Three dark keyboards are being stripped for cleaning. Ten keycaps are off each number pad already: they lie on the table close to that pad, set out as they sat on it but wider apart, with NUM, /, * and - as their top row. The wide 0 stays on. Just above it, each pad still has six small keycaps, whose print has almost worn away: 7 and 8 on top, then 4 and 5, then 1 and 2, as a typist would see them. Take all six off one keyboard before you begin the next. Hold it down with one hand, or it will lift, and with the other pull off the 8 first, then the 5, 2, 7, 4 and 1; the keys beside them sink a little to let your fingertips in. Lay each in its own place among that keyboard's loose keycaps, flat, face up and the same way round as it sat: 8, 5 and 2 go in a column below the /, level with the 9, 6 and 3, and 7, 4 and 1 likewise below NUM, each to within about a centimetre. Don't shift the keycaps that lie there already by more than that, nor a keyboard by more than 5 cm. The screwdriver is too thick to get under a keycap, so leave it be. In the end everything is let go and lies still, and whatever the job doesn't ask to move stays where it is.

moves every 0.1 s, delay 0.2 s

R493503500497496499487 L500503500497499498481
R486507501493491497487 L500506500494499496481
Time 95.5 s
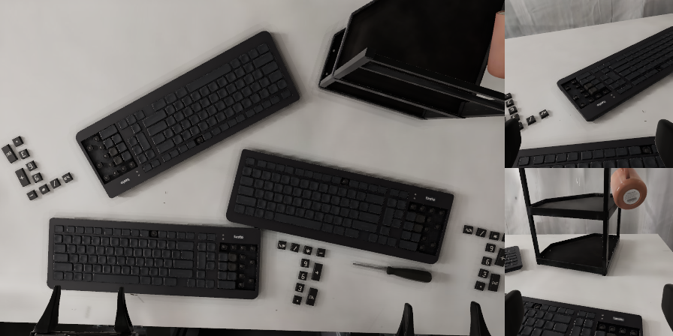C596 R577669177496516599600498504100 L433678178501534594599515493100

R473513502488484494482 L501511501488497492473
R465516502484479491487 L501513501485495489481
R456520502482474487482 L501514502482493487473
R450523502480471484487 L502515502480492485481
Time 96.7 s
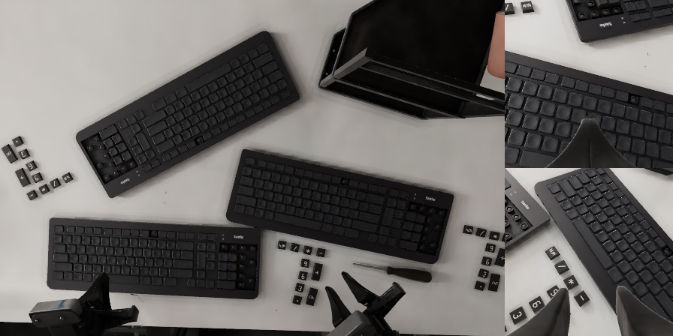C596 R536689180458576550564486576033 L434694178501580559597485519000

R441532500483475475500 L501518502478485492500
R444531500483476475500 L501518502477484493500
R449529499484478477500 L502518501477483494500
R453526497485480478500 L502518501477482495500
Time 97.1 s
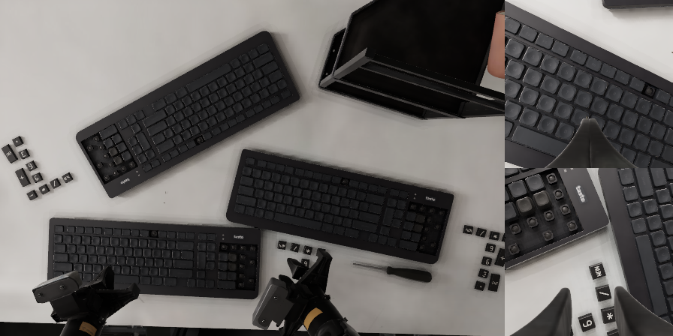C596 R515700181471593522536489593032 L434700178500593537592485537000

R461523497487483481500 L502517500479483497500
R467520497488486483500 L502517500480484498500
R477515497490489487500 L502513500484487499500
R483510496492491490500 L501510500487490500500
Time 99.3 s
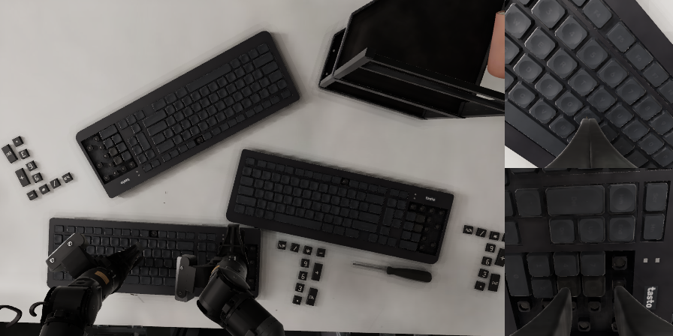C596 R492714180502600492504508600032 L435713178499600497575503566000

R500508500 L499516476491500500500
R500507500 L499512482494500500500
R500507500 L500509485495500500500
R500507501 L500508487496500500500
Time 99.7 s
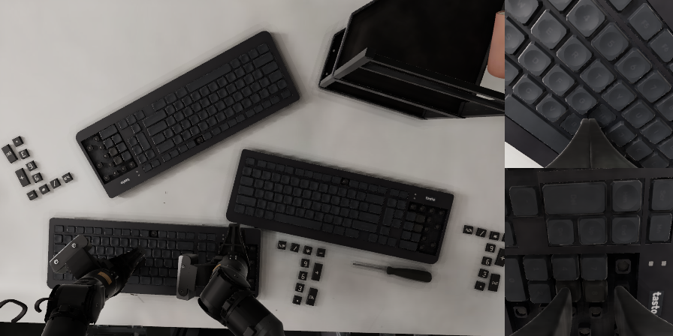C596 R492715180502600492504508600032 L434716174499600492575506565000

R500507500 L500508487496500500500
R500507500 L500508487496500500500
R500507500 L500509487496500500500
R500507500 L500509487496500500500
R500507501 L500508487496500500500
R500504501500500500468 L500510485495500500500
R500500501500500500468 L500511483494500500500
R500500500500500500484 L499512481493500500500
R500503494 L499513479493500500500
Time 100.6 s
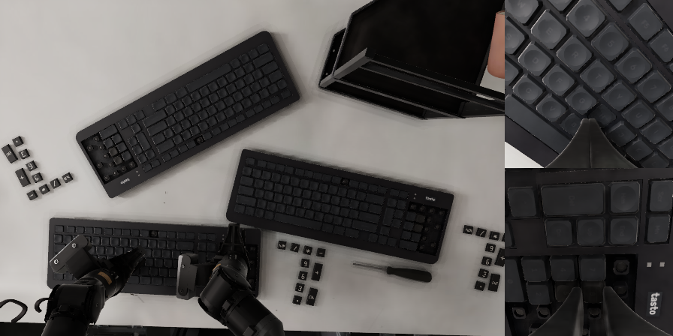C596 R492715181502600492504508600016 L434716174499600492575506565000

R501503495 L500512480494500500500
R502502498 L500511481494500500500
R502498498 L499511481494500500500
R503495499 L499511480494500500500
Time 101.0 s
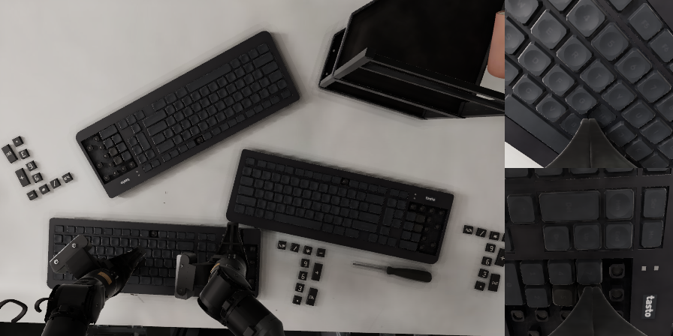C596 R491715181500600493504507600000 L434716174499600492575506565000

R502484499 L499511480494500500500
R501474500 L499511481494500500500
R515476500502502501500 L500511481494500500500
R530483500503504501500 L499511480494500500500
R555496498503508501500 L499511480494500500500
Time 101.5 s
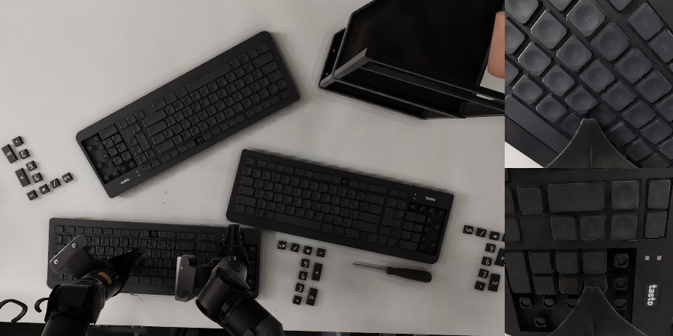C596 R492712180503600491504508600000 L434716174499600492575506565000

R572506500504511501500 L499511481494500500500
R568507503505511502500 L499511481494500500500
R556506504505509502500 L499511480494500500500
R530510506505505502500 L499511480494500500500
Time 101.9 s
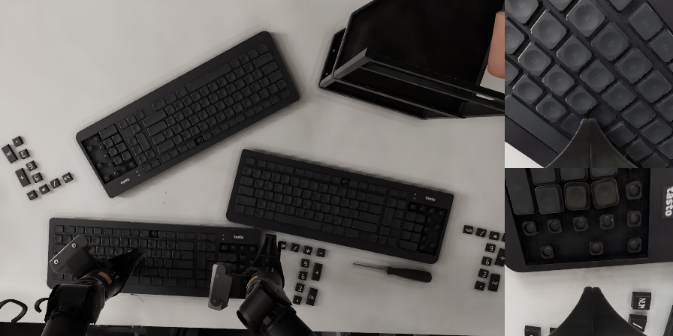C596 R511711176503600491512509599000 L434716174499600492575506565000

R513516507504502502500 L500511481494500500500
R503512507504500502500 L499511481494500500500
R501506506503500502500 L499511480494500500500
R502503505 L500511481494500500500
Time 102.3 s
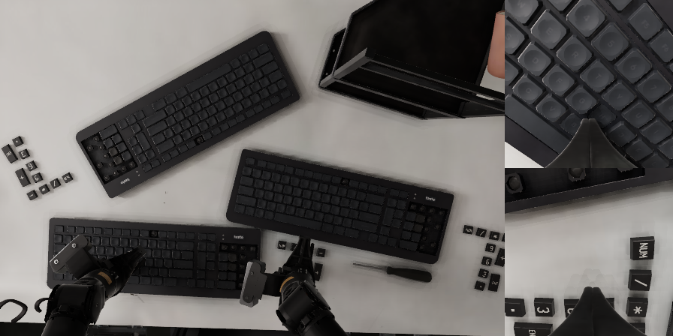C596 R521714176502600493518506598000 L434716174499600492575506565000

R503502505 L500512480494500500500
R503502504 L499511480494500500500
R503502504 L499511481494500500500
R502501503 L499511481494500500500
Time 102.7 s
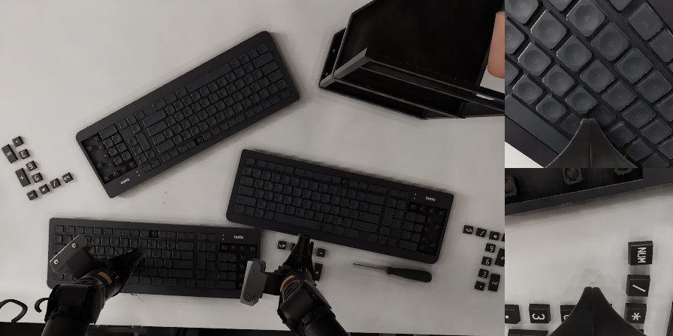C596 R521715177501600495518505598000 L434716174499600492575506565000

R501500503 L499511481494500500500
L499511481494500500500
L499511480494500500500
L500511480494500500500
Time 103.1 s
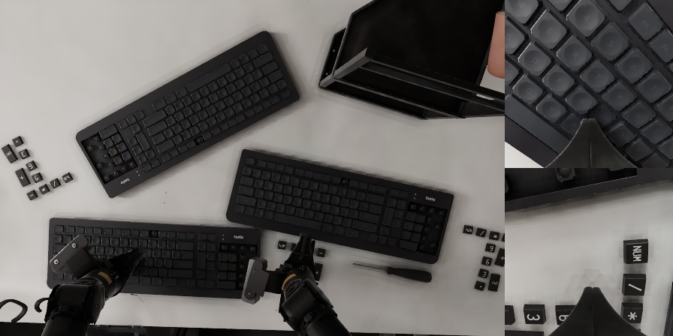C596 R522715177501600495518504598000 L434716174499600492575506565000

L499511481494500500500
R498494500 L499511480494500500500
R497489500 L499511481494500500500
R481485501500498500531 L500511481494500500500
R465483502500496500531 L499511481494500500500
R442487502500493500521 L499511481494500500500
R428494501499491499500 L499511480494500500500
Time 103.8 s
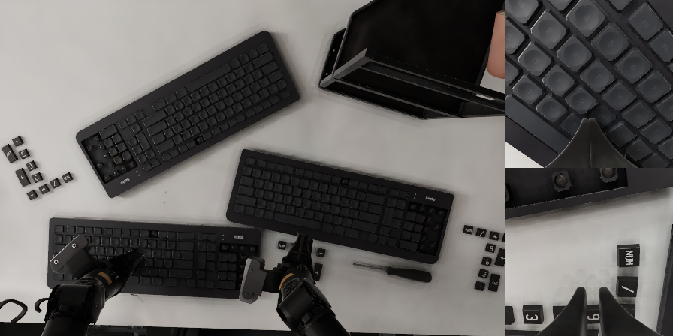C596 R519713179500600496517503599019 L434716174499600492575506565000

R432502499499492498500 L500511480494500500500
R444506498499493498500 L500511481494500500500
R469509497499496498500 L499511481494500500500
R487510497 L499511480494500500500
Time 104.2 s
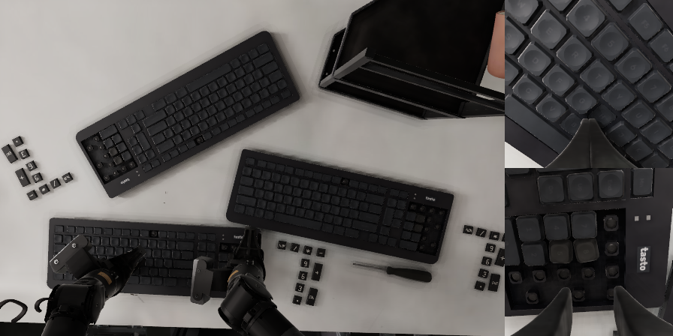C596 R496712181500600497506503600031 L434716174499600492575506565000

R497511496 L499511480494500500500
R499512497 L500511481494500500500
R499508497 L499511481494500500500
R499507497 L499511480494500500500
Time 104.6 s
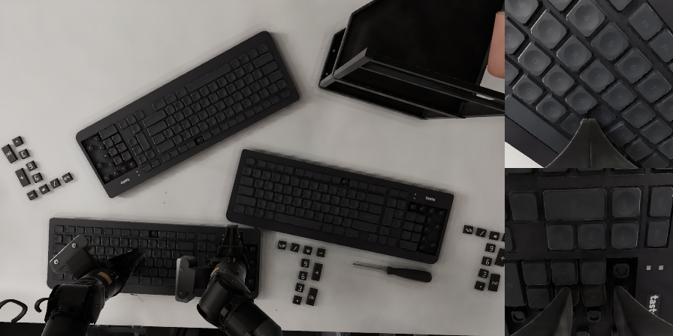C596 R491715180502600496503504600031 L434716174499600492575506565000

R499507497 L499511480494500500500
R500507497 L500511481494500500500
R500507498 L499511481494500500500
R499507498 L499511480494500500500
R499507497 L499511481494500500500
R499507497 L500511481494500500500
R500503499500500500469 L500511481494500500500
R500500500500500500469 L499511481494500500500
R500501500500500499484 L499511481494500500500
R501501499499500499486 L499511481494500500500
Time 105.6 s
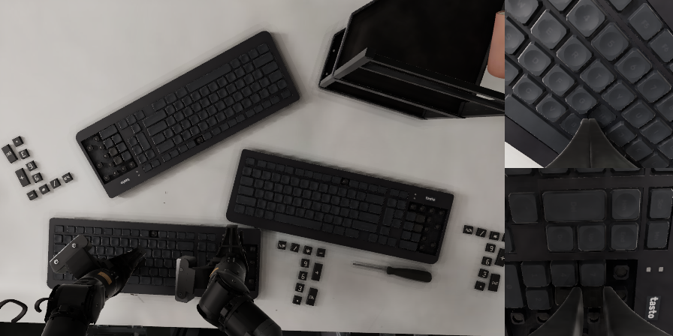C596 R491716181501600496503504600016 L434716174499600492575506565000

R500501499499500499486 L499511480494500500500
R500500499500500500486 L499511480494500500500
R500496499500501500490 L499511481494500500500
R500493500 L500511481494500500500
R500482500 L500512480494500500500
R499472500 L499511480494500500500
R515474498500504500490 L499511481494500500500
R531478497500506500490 L499511481494500500500
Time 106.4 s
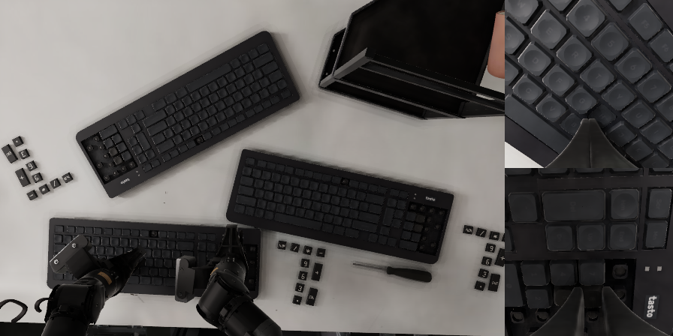C596 R491715181502600496503504600015 L434716174499600492575506565000

R556493495501509500490 L500511480494500500500
R572504494501511500490 L500511480494500500500
R565506496502510501490 L499511481494500500500
R553504498502508502490 L499511481494500500500
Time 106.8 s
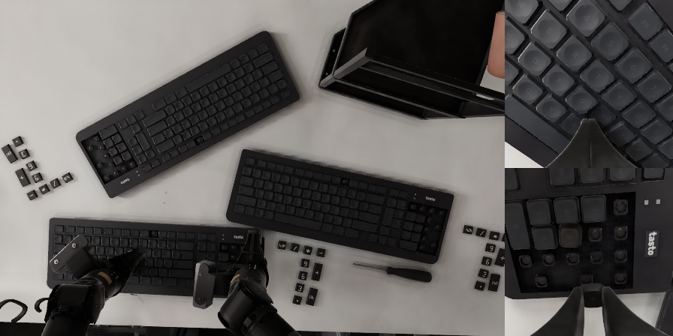C596 R501710179503600495507505600015 L434716174499600492575506565000

R528508500502505503490 L499511480494500500500
R511514501502502503490 L499511480494500500500
R500511501 L500511481494500500500
R497505501 L499511480494500500500
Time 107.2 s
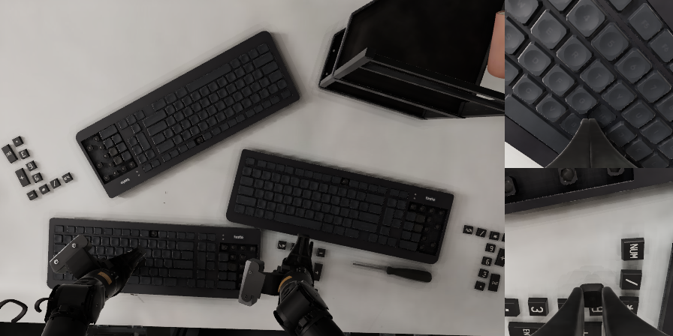C596 R521713177503600496518504598015 L434716174499600492575506565000

R499502499 L499511481494500500500
L499512480494500500500
L500511481494500500500
L500511481494500500500
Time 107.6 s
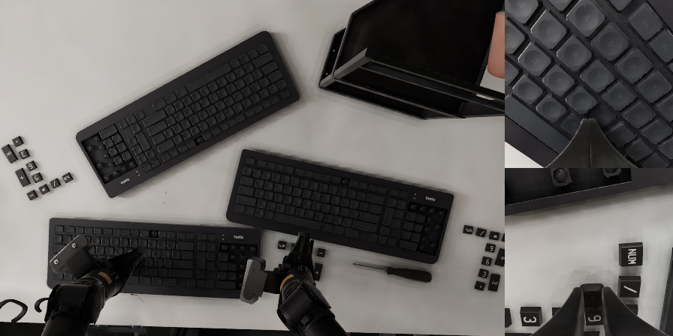C596 R521715178501600498518502598015 L434716174499600492575506565000

L499511480494500500500
L499511481494500500500
R500503501 L499511481494500500500
R500506502500502500490 L499511480494500500500
R501508502500502500504 L499511481494500500500
R501508501 L499511481494500500500
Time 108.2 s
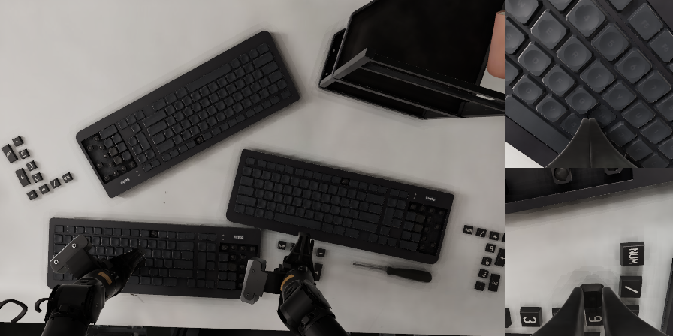C596 R521716178501600498517502598015 L434716174499600492575506565000

R501505501500501499514 L500511481494500500500
R500502501500501500509 L500511480494500500500
R499490500 L499511481494500500500
R497479500 L499511481494500500500
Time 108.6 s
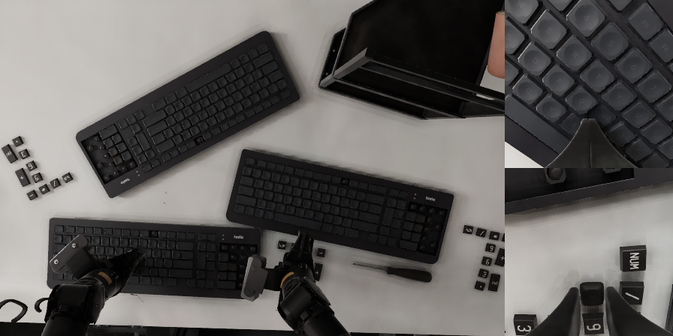C596 R521718178501600498518502598020 L434716174499600492575506565000

R481476499500499500507 L499511480494500500500
R466477497500497500507 L500511480494500500500
R443485494499493500500 L500511481494500500500
R429493490498491499500 L499511480494500500500
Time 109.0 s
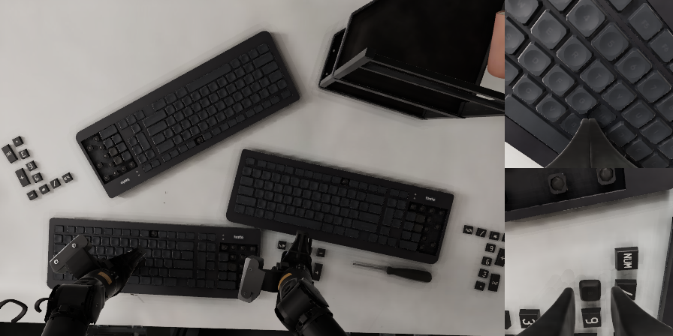C596 R518713179501600498517502599029 L434716174499600492575506565000

R434501489498491499500 L499511480494500500500
R445506490499493499500 L499511481494500500500
R470509493499497499500 L499511481494500500500
R487509495 L500511480494500500500
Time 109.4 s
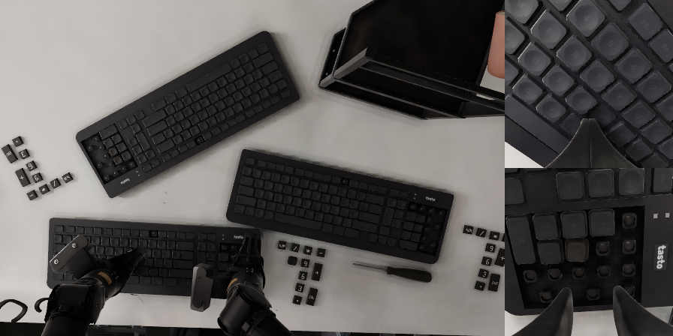C596 R499712178500600498507502600030 L434716174499600492575506565000

R498510497 L499511480494500500500
R499511498 L499511481494500500500
R499508498 L499511481494500500500
R499506498 L500511481494500500500
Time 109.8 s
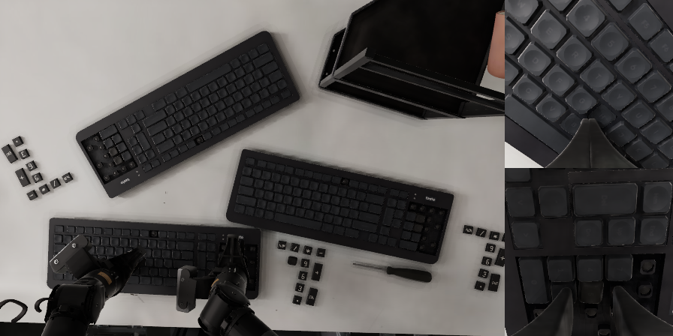C596 R492715176502600497503503600030 L434716174499600492575506565000

R499506498 L500511480494500500500
R499506498 L499511480494500500500
R499506498 L499511480494500500500
R499506498 L499512481494500500500
R499506498 L500511481494500500500
R499506499 L499511480494500500500
R500503499500500500470 L499512480494500500500
R500500499500500500470 L499511481494500500500
R500501499500500499485 L499511481494500500500
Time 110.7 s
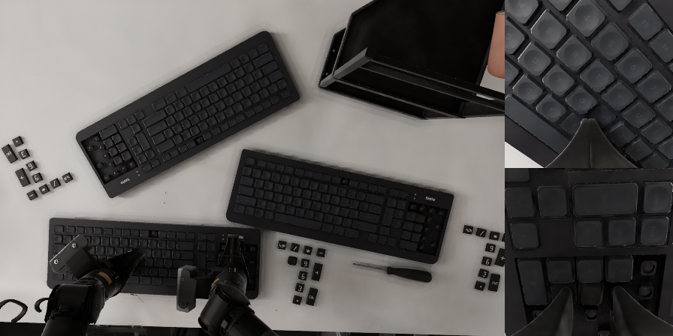C596 R491716176501600497503503600023 L434716174499600492575506565000

R501501499500500499486 L499511481494500500500
R501501499500500499486 L500511480494500500500
R501501499500500499486 L500511480494500500500
R501497499 L499511481494500500500
R501493499499501499490 L499511481494500500500
R501483499 L499511480494500500500
R500473500 L499511480494500500500
R515476498500503499490 L499511481494500500500
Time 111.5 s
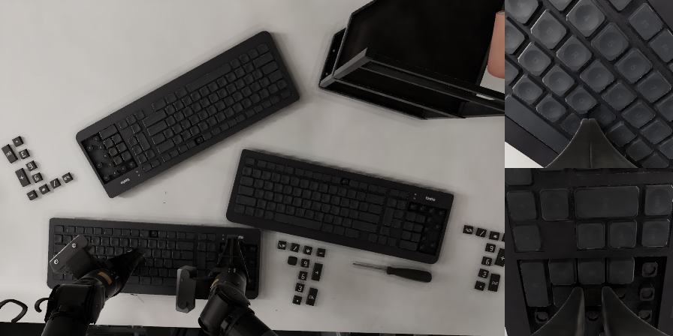C596 R491716176501600497503503600015 L434716174499600492575506565000

R531478496501505500490 L500511481494500500500
R555491493501509500490 L500511480494500500500
R571502494501511501490 L499511480494500500500
R564504497502511502490 L499511481494500500500
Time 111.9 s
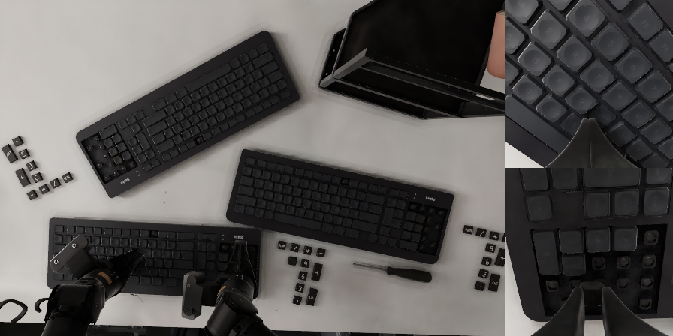C596 R495711174503600496505504600015 L434716174499600492575506565000

R552502498503509502490 L499511481494500500500
R527507501503505503490 L500511480494500500500
R510514503502502503490 L499511481494500500500
R501510504502501502490 L499511481494500500500
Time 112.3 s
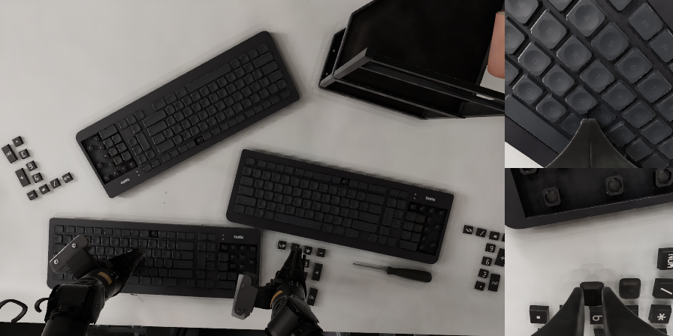C596 R518713171504600495517504598015 L434716174499600492575506565000

R499504503 L499511480494500500500
R500500502 L499511481494500500500
L500511481494500500500
L500511480494500500500
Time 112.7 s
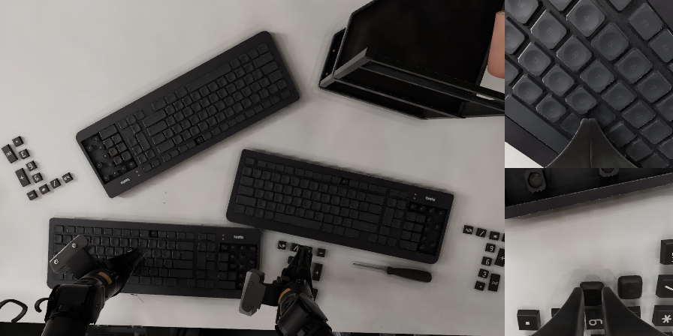C596 R521717171502600497519503598015 L434716174499600492575506565000

L499511480494500500500
L499511480494500500500
L499511480494500500500
R500502501501500500504 L499511481494500500500
R500504502 L500512481494500500500
R500503501501500501514 L500511480494500500500
R500502500500500500510 L499511480494500500500
R499491500 L499511481494500500500
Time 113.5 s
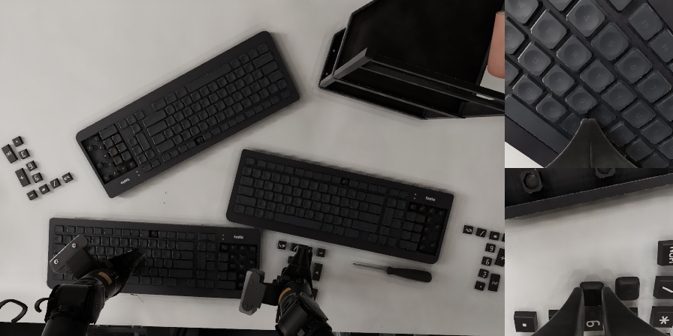C596 R521717172501600498519502598017 L434716174499600492575506565000

R497480500 L499511481494500500500
R481477499500498500507 L499511481494500500500
R467478498500496501507 L499511481494500500500
R444485496500492501500 L500511480494500500500
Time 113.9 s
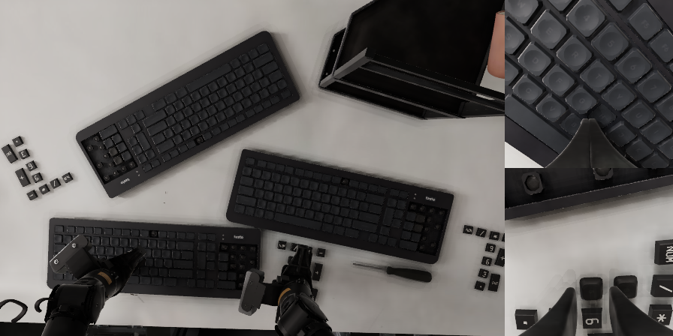C596 R520715172501600497519502598026 L434716174499600492575506565000

R429494493498489500500 L500511481494500500500
R434502491498490499500 L499511481494500500500
R445506491498492499500 L499511480494500500500
R469509492498496498500 L499512480494500500500
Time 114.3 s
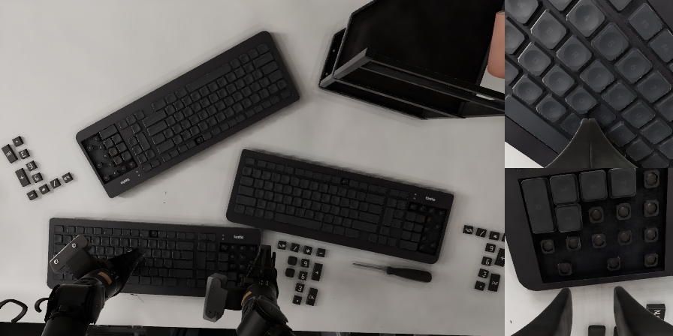C596 R501711173500600498510502599031 L434716174499600492575506565000

R486510494 L499511481494500500500
R497511495 L500511481494500500500
R499511496 L499511480494500500500
R499508496 L499511480494500500500
